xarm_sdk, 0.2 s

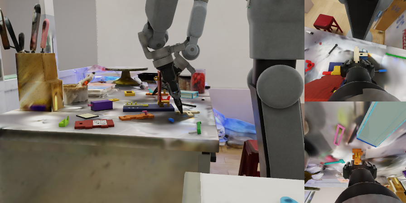R 503 -380 11, 64 5 -76, -8 100 0, 36. L 329 46 14, -34 -9 -94, -25 97 0, 27. Camera 256 1110 236, 17 -97 -18, -99 -17 0
right.set_servo_cartesian([503.1, -380.1, 10.6, 179.8, 40.3, -175.8])
right.set_gripper_position(304)
left.set_servo_cartesian([329.4, 46.1, 14.1, 179.9, -20.4, -165.7])
left.set_gripper_position(228)

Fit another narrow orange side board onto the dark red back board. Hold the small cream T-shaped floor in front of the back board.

right.set_servo_cartesian([502.7, -379.4, 11.9, 179.9, 40.3, -175.7])
right.set_gripper_position(0)
left.set_servo_cartesian([329.2, 46.0, 14.0, 179.9, -20.3, -165.7])
left.set_gripper_position(0)
